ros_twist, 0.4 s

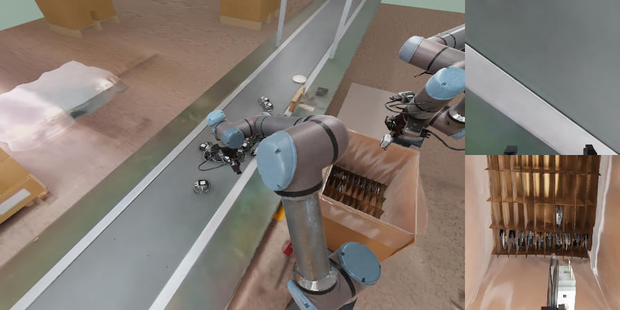R 82 -9 354, 7 -37 -93, 98 18 0, 5. L 571 353 92, -32 -11 -94, 69 -71 -15, 53. Camera 143 874 958, 44 -49 -75, -76 -65 -2

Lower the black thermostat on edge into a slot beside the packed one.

right_twist: {linear: {x: 0.000, y: 0.000, z: 0.000}, angular: {x: 0.00, y: 0.00, z: 0.00}}
right_gripper: {position: 0.000}
left_twist: {linear: {x: 0.129, y: 0.200, z: 0.015}, angular: {x: 0.20, y: -0.46, z: 0.08}}
left_gripper: {position: 0.052}
